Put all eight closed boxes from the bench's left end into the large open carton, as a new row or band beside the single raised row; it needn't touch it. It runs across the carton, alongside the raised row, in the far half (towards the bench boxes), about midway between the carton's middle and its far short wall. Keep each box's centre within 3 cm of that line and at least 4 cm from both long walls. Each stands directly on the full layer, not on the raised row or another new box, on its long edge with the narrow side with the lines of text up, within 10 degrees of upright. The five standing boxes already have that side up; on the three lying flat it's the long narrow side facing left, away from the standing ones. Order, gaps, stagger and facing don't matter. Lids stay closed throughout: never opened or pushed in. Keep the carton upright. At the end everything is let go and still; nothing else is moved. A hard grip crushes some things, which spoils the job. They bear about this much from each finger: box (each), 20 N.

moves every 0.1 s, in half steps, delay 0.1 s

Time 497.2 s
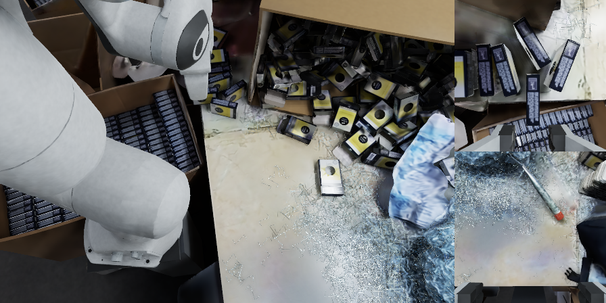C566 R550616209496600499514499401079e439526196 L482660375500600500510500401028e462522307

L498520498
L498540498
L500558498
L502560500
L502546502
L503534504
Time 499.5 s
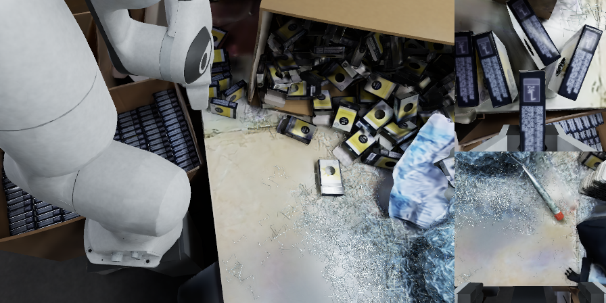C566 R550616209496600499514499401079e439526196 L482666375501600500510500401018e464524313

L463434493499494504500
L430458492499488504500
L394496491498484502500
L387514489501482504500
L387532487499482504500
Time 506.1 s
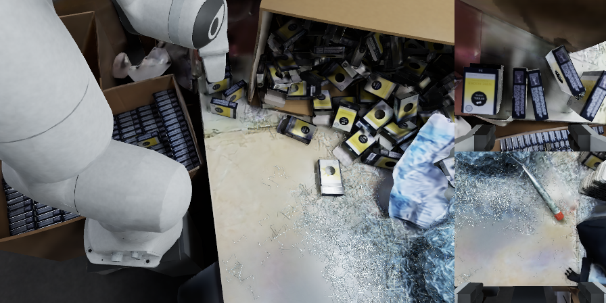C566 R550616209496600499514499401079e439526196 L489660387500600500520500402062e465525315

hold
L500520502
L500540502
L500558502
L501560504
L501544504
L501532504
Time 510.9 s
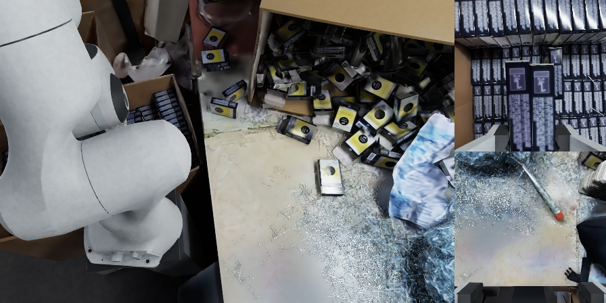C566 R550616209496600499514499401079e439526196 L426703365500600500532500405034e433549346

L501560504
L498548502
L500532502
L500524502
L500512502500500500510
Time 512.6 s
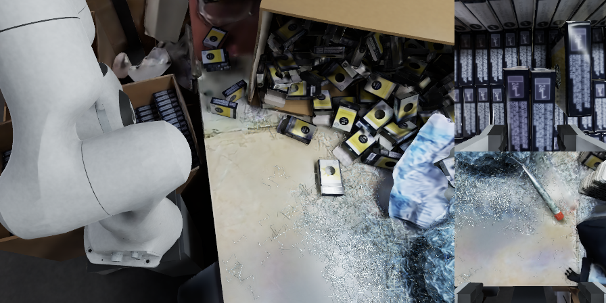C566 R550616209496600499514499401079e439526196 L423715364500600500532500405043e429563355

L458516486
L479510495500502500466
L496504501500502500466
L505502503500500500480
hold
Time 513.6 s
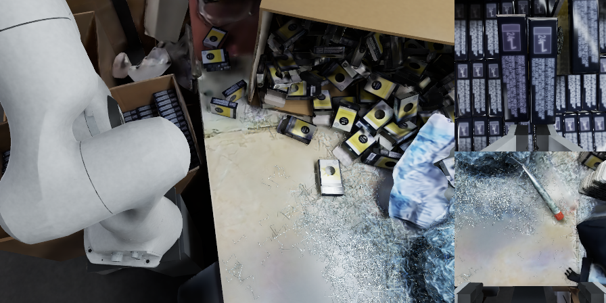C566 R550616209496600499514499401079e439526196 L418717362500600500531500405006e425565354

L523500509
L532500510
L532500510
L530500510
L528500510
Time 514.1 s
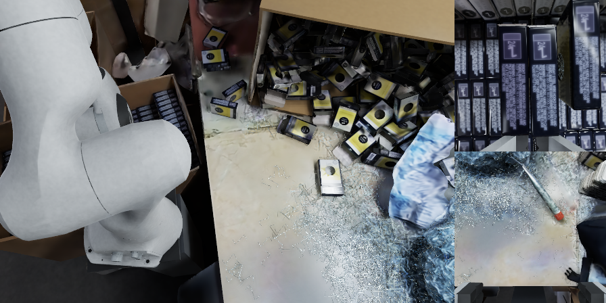C566 R550616209496600499514499401079e439526196 L424718365500600500531500405006e428565356

L515500506
L506500501
hold
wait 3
L489478495
L479458493
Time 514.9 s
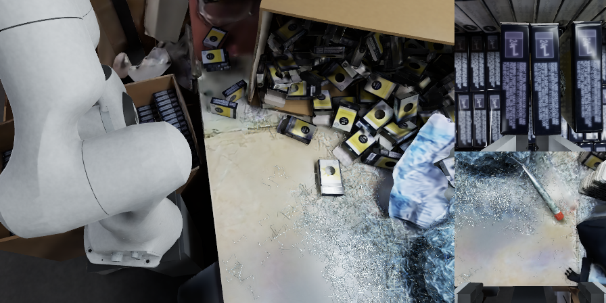C566 R550616209496600499514499401079e439526196 L426717365500600500531500405006e432561355

L487424494498498502523
L504410497495498505523
L534396511497494505511
L549390521499488504500
L551388521500484500500
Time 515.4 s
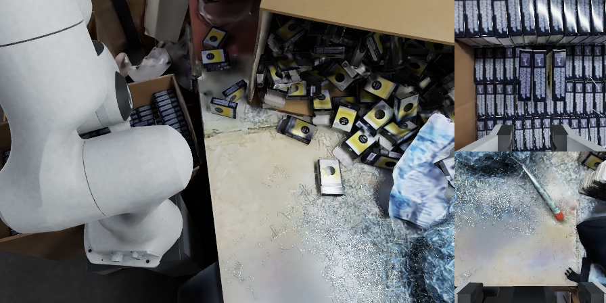C566 R550616209496600499514499401079e439526196 L429693367497600500536501407030e441542340

L551388519502482498500
L563398519503484495500
L577406518505484495500
L601436512505484493500
L614458508505488493500
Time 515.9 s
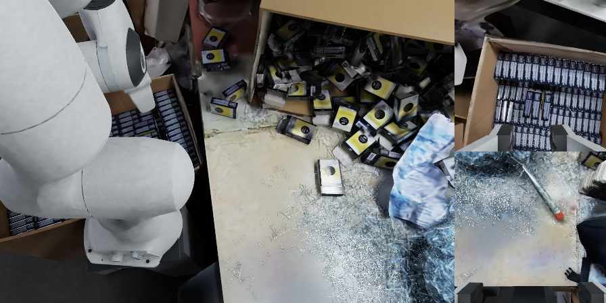C566 R550616209496600499514499401079e439526196 L448668373500600504550503413030e456524315

L624480505505490491500
L626484507505490491500
L624484503505490491500
L624482505505490491500
L624482505503492490500
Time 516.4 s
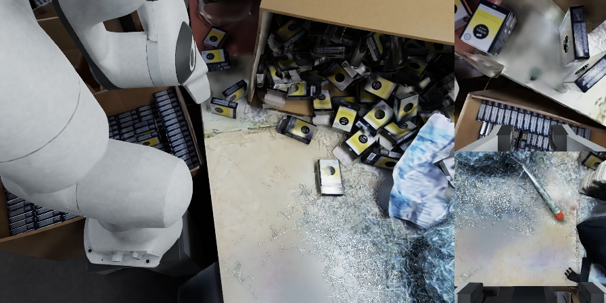C566 R550616209496600499514499401079e439526196 L481663375507599509558503418030e463522308

L622484505503494490500
L598488505501494492500
L573492504501494494500
L533496504
L510500501
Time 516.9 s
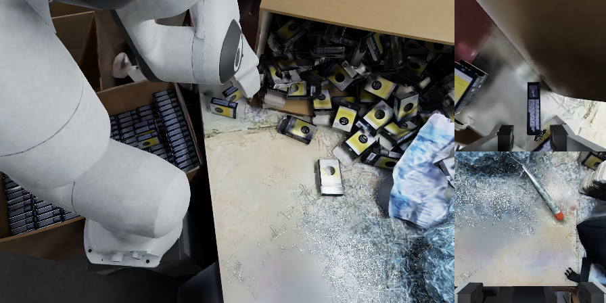C566 R550616209496600499514499401079e439526196 L504660376513598511561501421030e468523308

hold
hold
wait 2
L502520502500506500500
L505540503498512500500
L507558505498510498500
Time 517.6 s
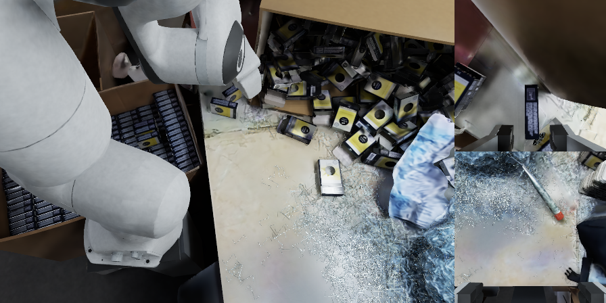C566 R550616209496600499514499401079e439526196 L503664375513599510558500418030e470524312

L507560507500508498500
L503546504
L502534502
L502518502
L502514502
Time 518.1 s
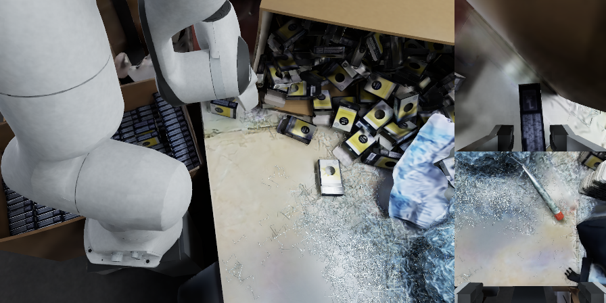C566 R550616209496600499514499401079e439526196 L504675376514599509555500416030e473530326

L502508502500500500486
L502502502500500500486
hold
hold
hold
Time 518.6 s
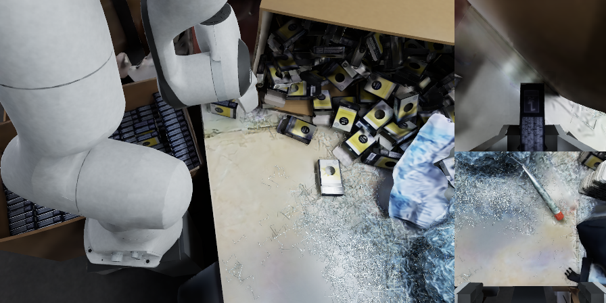C566 R550616209496600499514499401079e439526196 L504676376514599509555500416018e472530324

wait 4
L502468500
L500436500
L499406496497502496500
L495402493493502493500
L450436491491504493500
L411464486493508495500
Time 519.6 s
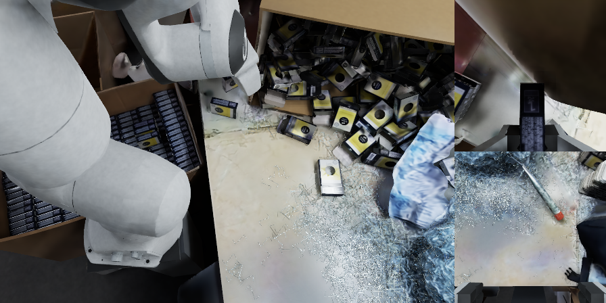C566 R550616209496600499514499401079e439526196 L502656376519598505553494416018e467522305

L374502479496512499500
L376510481498514502500
L376516481499514510500
L374516481500514516500
L374516479499514518500
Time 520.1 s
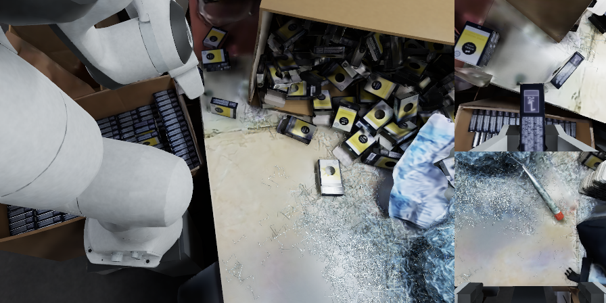C566 R550616209496600499514499401079e439526196 L469658371514599501543495410018e459520299

L374520477497512519500
L391546469494510517500
L410570460494510515500
L451598452497506508500
L475604453503502504500
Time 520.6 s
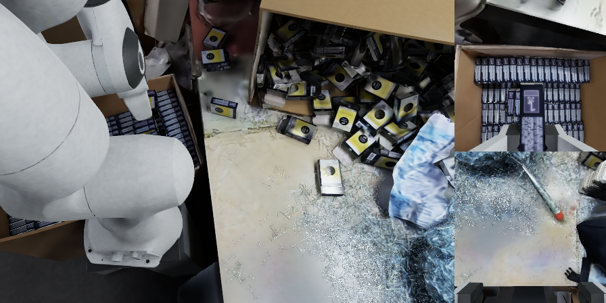C566 R550616209496600499514499401079e439526196 L444672361501600496536496407018e450525311

L497608450505502493500
L501608451506502485500
L499592462509500475500e340602587
L502580469508500469500
L503534492505502481500
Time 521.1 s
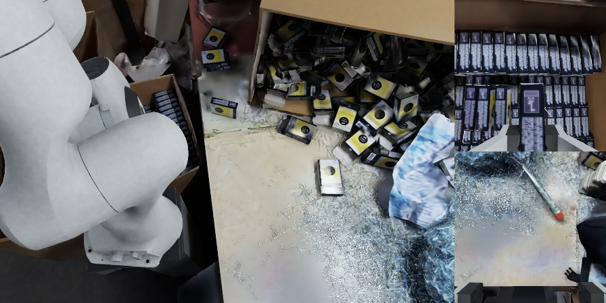C566 R550616209496600499514499401079e439526196 L443697348516599500535494407018e430542338

L501506504
L509492507
L510498503
hold
hold
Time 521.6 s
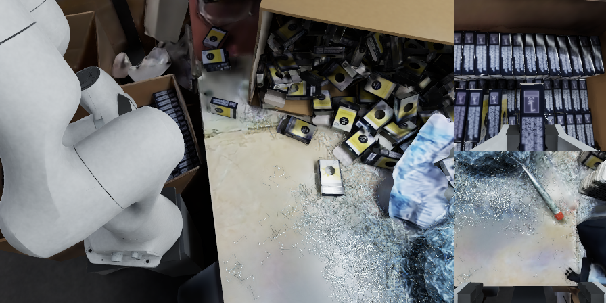C566 R550616209496600499514499401079e439526196 L443698349518598501534494406018e422547338

hold
hold
hold
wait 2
L502514500
L502530500
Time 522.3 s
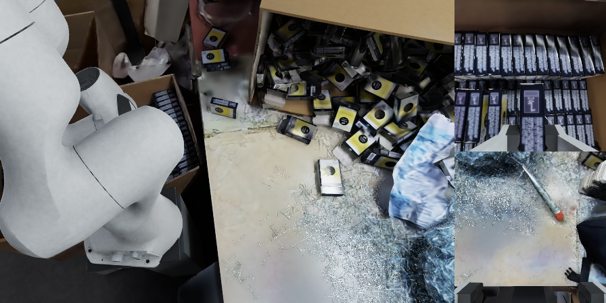C566 R550616209496600499514499401079e439526196 L444699349519598501534494406018e420550340

L500554500
L498564502
L498560502
L496548503
L496532501
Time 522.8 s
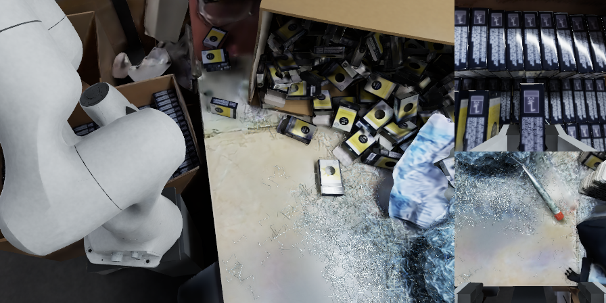C566 R550616209496600499514499401079e439526196 L444713349519598501534494406018e416564348

L496524501
L498512498500502502509
L498504500500502502509
L498498500500502500506
hold
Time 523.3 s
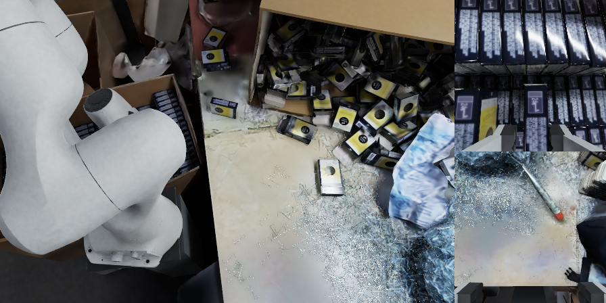C566 R550616209496600499514499401079e439526196 L444716349519598501534495406025e415569351

hold
hold
hold
hold
hold
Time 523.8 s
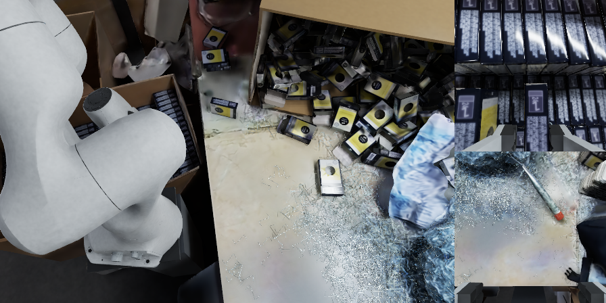C566 R550616209496600499514499401079e439526196 L444716349519598501533495406025e417565349

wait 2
L500472500
L500444500
L501412504499502508500
L499404508498504514500
L502400532499514518500
L502398554499524518500
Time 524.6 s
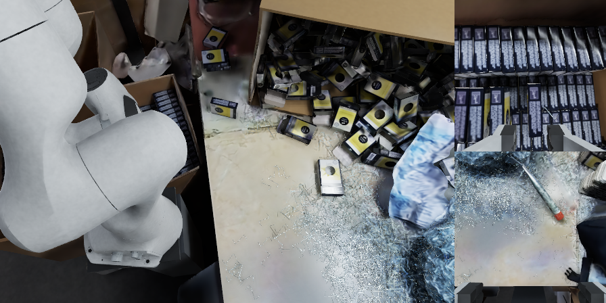C566 R550616209496600499514499401079e439526196 L444695352510599500528498404025e431544337

L495398565498528516500
L492400562498530514500
L519410552499530510500
L547416546501532508500
L586446520501528506500
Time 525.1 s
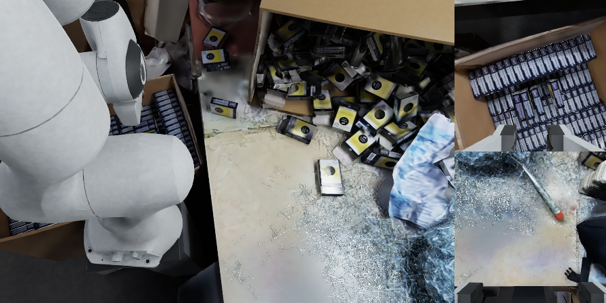C566 R550616209496600499514499401079e439526196 L448669368499600500498500400025e454524313

L604468504500522502500
L622486493500520498500
L623482497502516498500
L617478498500514498500
L615480498498514498500
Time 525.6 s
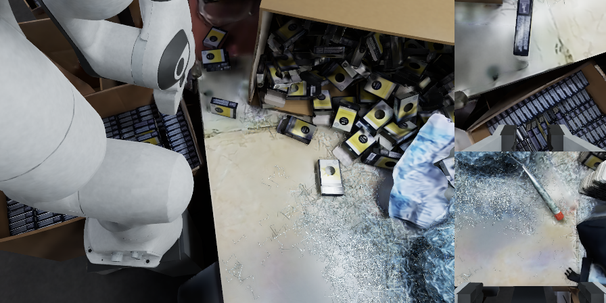C566 R550616209496600499514499401079e439526196 L478662367498600501479501402025e461521302

L592486497497510496500
L570490498497506496500
L530498500
L510500503
hold
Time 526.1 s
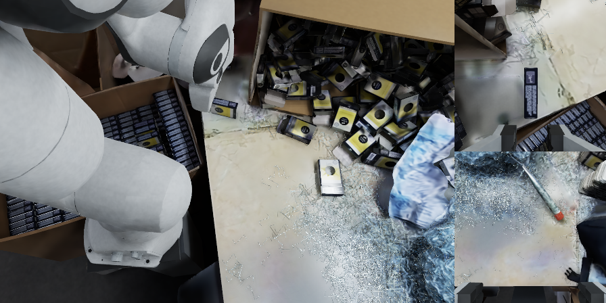C566 R550616209496600499514499401079e439526196 L493660367500600500474500404025e464521301

hold
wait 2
L502522500
L504542499
L504560499
L503560504
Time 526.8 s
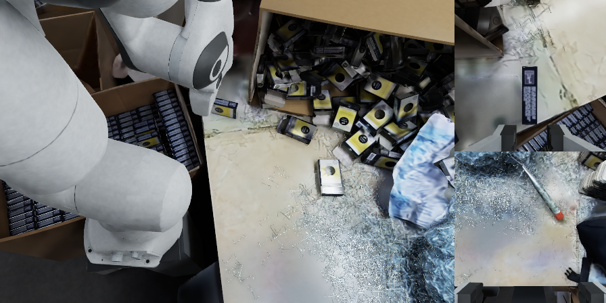C566 R550616209496600499514499401079e439526196 L493667366500600499473499404025e466523308

L501546504
L501536504
L500520502
L502516502
L500508502502500500490
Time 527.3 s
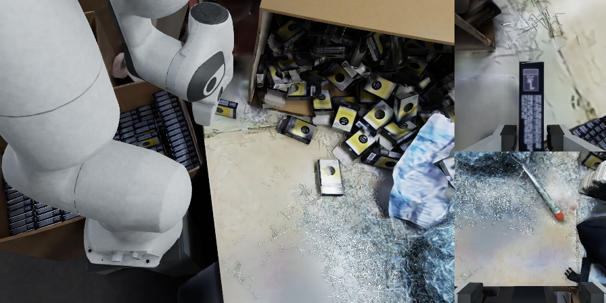C566 R550616209496600499514499401079e439526196 L493676367500600499474500404025e469527321

L500504502502500500490
hold
hold
hold
hold
hold
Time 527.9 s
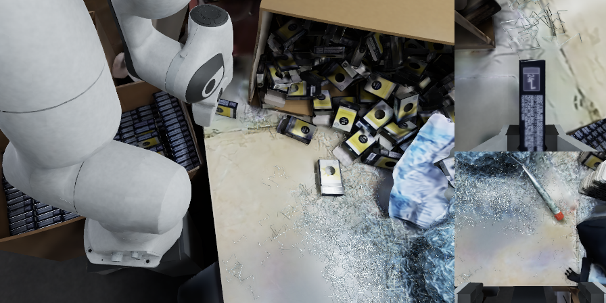C566 R550616209496600499514499401079e439526196 L493677367500600500473500404018e469527321

hold
hold
L502468500
L502438500
L465422499500488500500
L433434495500478498500
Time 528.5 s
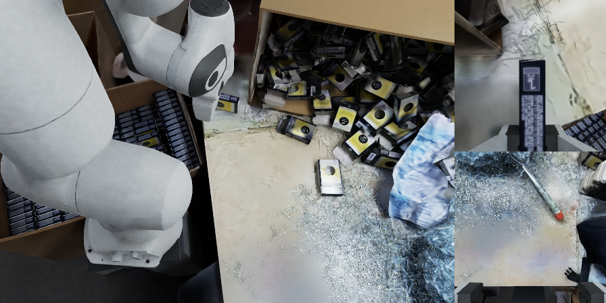C566 R550616209496600499514499401079e439526196 L491666367500600501478501402018e466524313

L394478495498468498500
L378506497498458498500
L369522500498456500500
L373520502498458500500
L382532490496464503500
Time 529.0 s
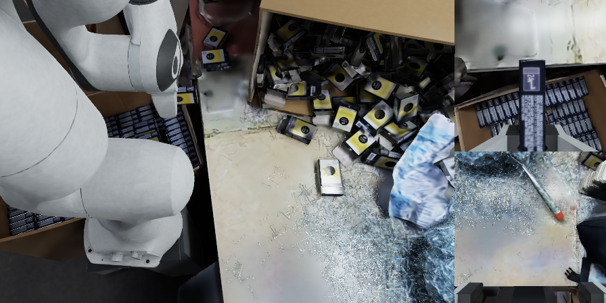C566 R550616209496600499514499401079e439526196 L460666366501600500516499401018e458522308

L385546484496466503500
L407570471499476504500
L426582464500488502500
L449594455
L455600452
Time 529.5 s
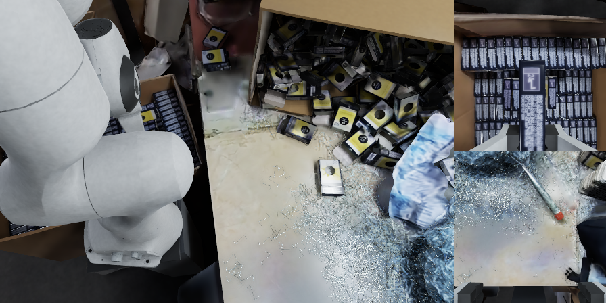C566 R550616209496600499514499401079e439526196 L437685357500600498535498406018e447531327

L468584460
L474566471502500498500
L484528488
L494506499
L503494504
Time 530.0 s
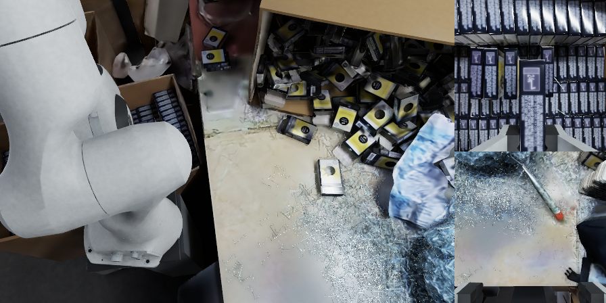C566 R550616209496600499514499401079e439526196 L431699350501600499535499406018e435546345

L504496501
hold
hold
hold
hold
hold
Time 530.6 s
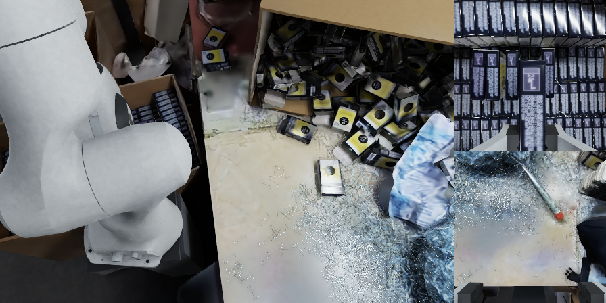C566 R550616209496600499514499401079e439526196 L431698350501600498535498406018e435547345

hold
L500516500
L500532500
L498556502
L499566504
L499560504
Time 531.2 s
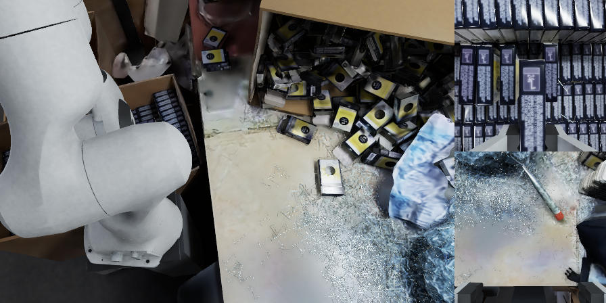C566 R550616209496600499514499401079e439526196 L431708350501600498535498406018e433555351

L498548502
L498532502
L500524502
L500514502502500500509
L500506500502500500509
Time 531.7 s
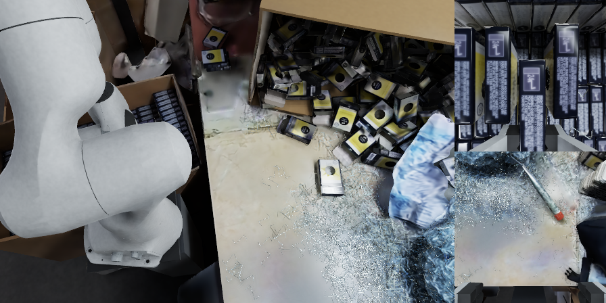C566 R550616209496600499514499401079e439526196 L431716351501600498535498406020e430565357

L498502500500500500507
hold
hold
hold
hold
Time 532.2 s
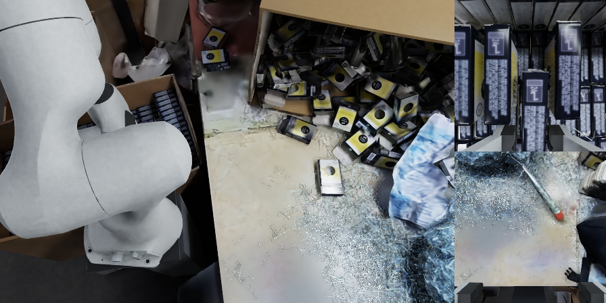C566 R550616209496600499514499401079e439526196 L431716351501600498535498406025e429566357

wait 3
L485504494
L472506488
L462508485
L462508485
L479506493502502500481
L496504499502502500481
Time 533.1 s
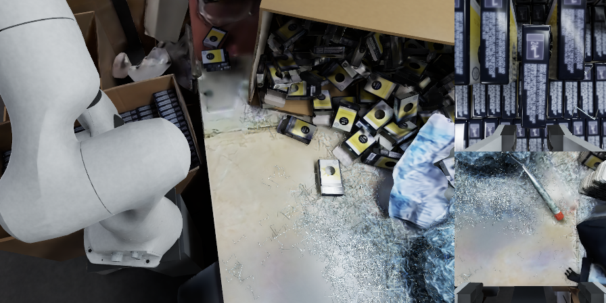C566 R550616209496600499514499401079e439526196 L423717347501600498535498406013e424568355

L504500501500500500493
L502500500500498500506
L500500500500500500505
L500498500500500500505
L511498505500500500505
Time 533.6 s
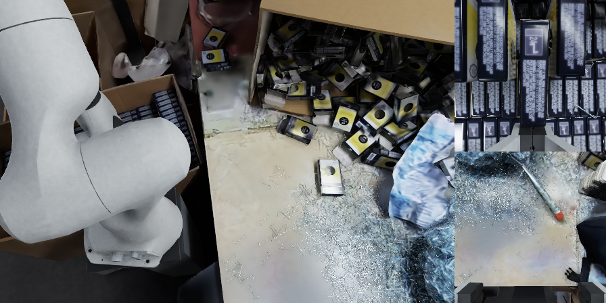C566 R550616209496600499514499401079e439526196 L424718348501600499534498406001e424568356

L521498509500500500505
L530500510500500500505
L530500510500500500505
L527500508500500500505
L525500507500498500505
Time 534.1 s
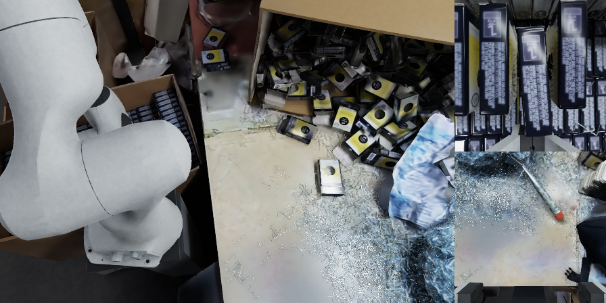C566 R550616209496600499514499401079e439526196 L430717350501600499534498406001e428568357

L515500504500498502505
L506500501500500502505
L500500498500500500505
L500500498500500500505
L500500498500500500505
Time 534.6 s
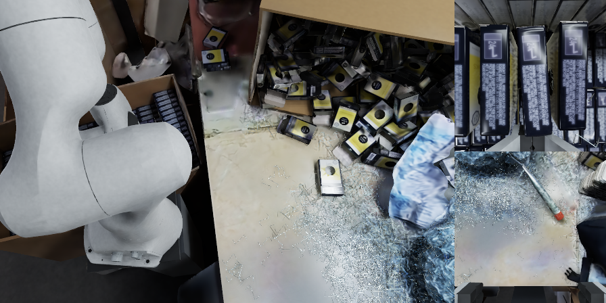C566 R550616209496600499514499401079e439526196 L432717351500600499535499406001e431566357

L500500498500500500505
L500500498500500500505
L500500500500500500505
L500500500500500500505
L489480495500500500505
L481458493500500500505
L488424498498500500540
L503408504496502501540
L524398529496506501540
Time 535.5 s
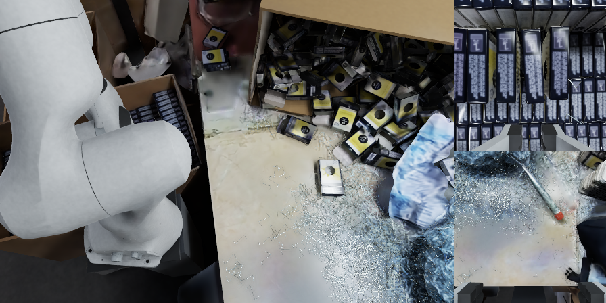C566 R550616209496600499514499401079e439526196 L430704351500600498534498406037e434553348

L533396546496508503527
L537394560498508500516
L538394557498508500500
L542402557498508498500
L551410562498508498500
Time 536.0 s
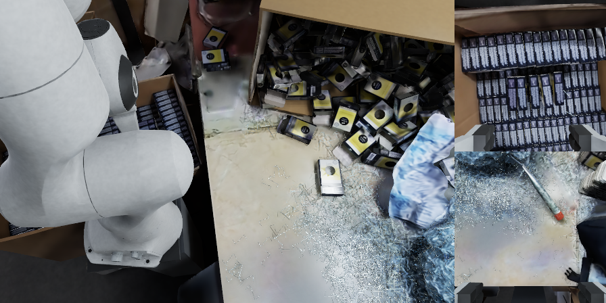C566 R550616209496600499514499401079e439526196 L439677365499600498526498403063e450529325

L570436571498508498500
L585458575500508498500
L600482577500506498500
L599490575500506498500
L595492576
